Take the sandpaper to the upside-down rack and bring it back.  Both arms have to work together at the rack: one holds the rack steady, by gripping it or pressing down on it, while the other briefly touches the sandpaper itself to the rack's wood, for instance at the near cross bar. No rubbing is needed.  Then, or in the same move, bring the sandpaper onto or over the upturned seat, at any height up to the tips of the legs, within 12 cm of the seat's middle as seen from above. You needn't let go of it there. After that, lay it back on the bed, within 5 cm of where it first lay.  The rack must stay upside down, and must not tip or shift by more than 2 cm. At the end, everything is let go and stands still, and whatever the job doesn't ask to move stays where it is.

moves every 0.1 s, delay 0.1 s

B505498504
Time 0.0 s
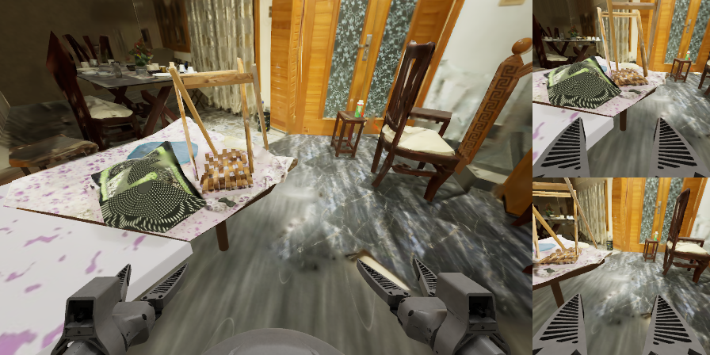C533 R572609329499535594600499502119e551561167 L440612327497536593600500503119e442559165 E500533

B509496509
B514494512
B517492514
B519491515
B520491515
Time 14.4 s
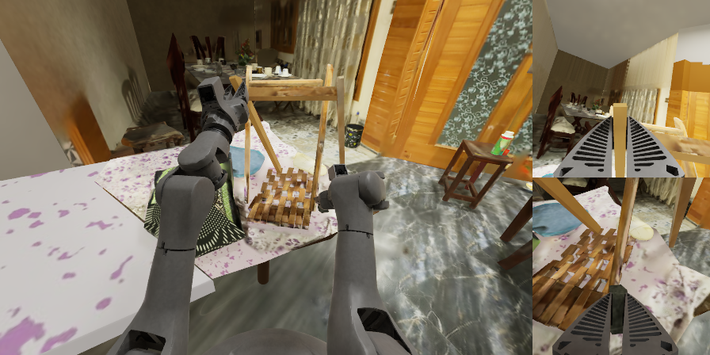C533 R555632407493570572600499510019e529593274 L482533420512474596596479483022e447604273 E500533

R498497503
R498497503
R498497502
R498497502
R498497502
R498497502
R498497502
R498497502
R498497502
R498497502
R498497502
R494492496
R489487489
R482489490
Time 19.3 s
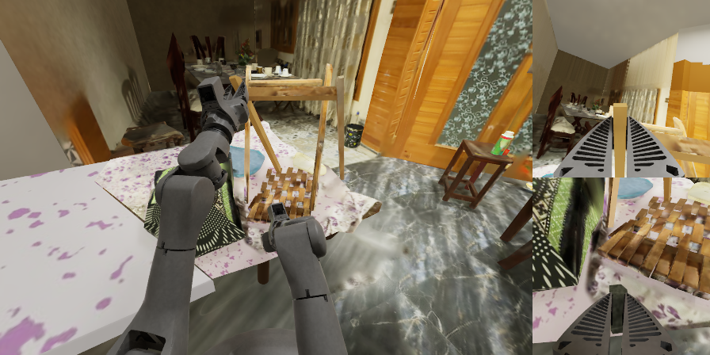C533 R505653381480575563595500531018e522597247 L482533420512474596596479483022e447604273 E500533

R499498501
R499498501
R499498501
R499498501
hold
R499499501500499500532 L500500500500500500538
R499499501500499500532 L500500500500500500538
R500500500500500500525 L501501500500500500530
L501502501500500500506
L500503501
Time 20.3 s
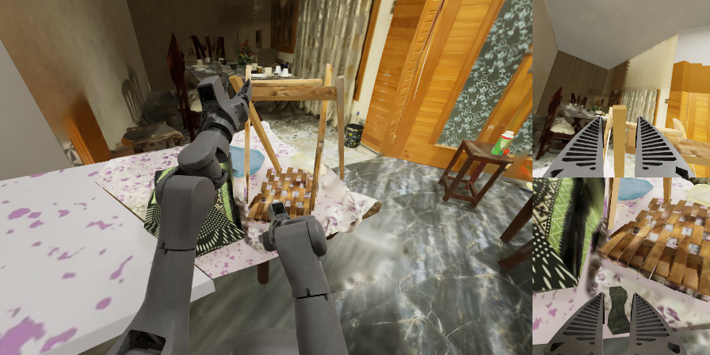C533 R505653381479575563595500531047e522597248 L482532420512473596596479483057e447604273 E500533

L500504501
L500503501
R501491497 L499505492
R501482494 L498506482
R505471491 L496510466
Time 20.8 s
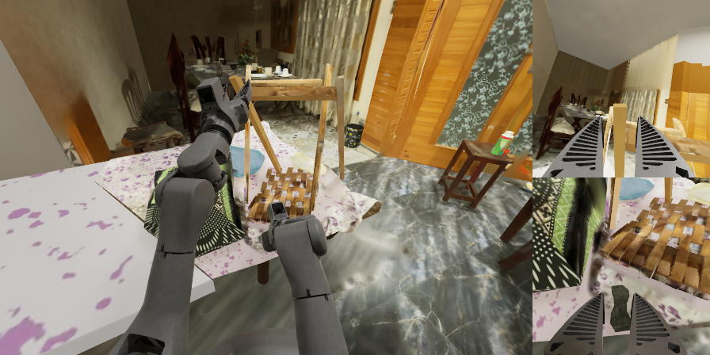C533 R504650380479575563595501531047e522597247 L482533417512473596596479482057e447605269 E500533

R507465488 L494515454
R504472489502499501500 L493518454
R501489493 L495513474
R501498497 L498507492
L499502499
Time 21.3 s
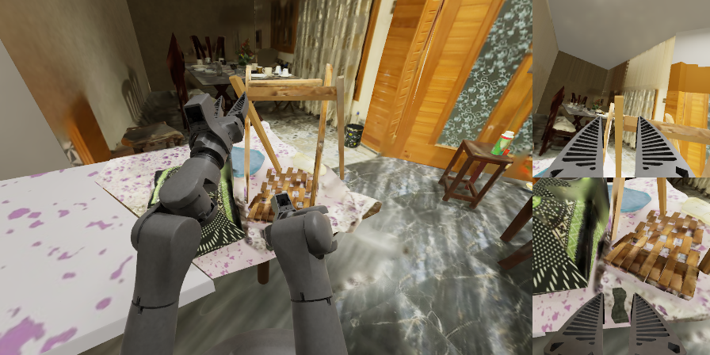C533 R506640376478574564595500532047e521597245 L480538401512474596596479482057e445610256 E500533

hold
hold
hold
hold
hold
hold
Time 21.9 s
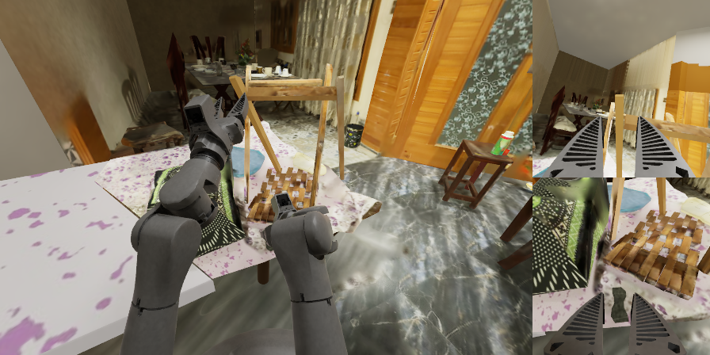C533 R507640376478574564595500532047e521597245 L480539401512474596596479482057e445610255 E500533

hold
hold
hold
hold
hold
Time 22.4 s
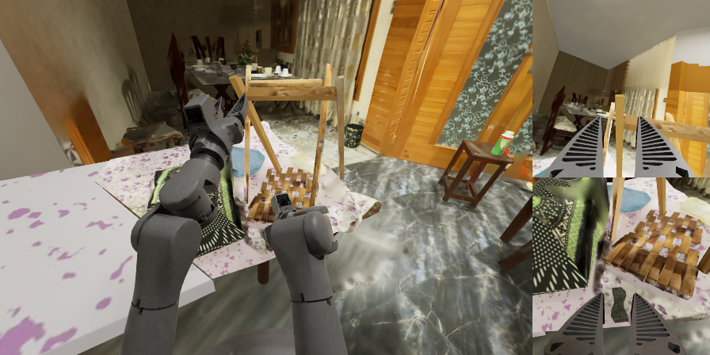C533 R507640376478574564595500532047e521597245 L480539401512474596596479483057e445610255 E500533

hold
hold
hold
hold
hold
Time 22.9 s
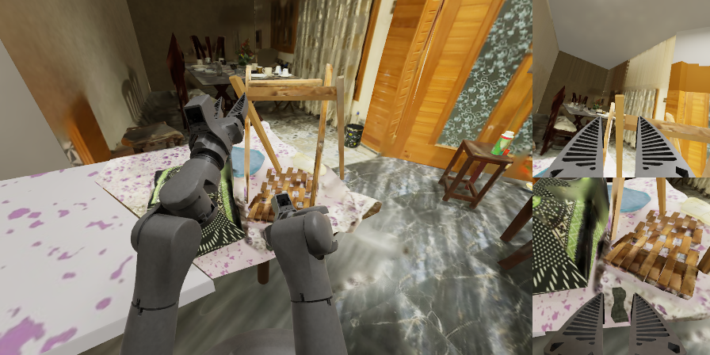C533 R507640376478574564595500532047e521597245 L480538401512474596596479483057e445610255 E500533

done
